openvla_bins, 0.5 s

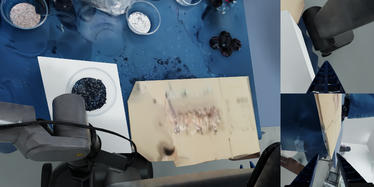R 446 305 958, 11 -81 58, 37 -51 -78, 50. L -154 215 683, -3 53 85, -18 83 -52, 0. Camera 834, 31 -17 -94

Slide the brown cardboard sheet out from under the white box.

128 128 128 128 128 128 126 125 107 130 126 129 128 0
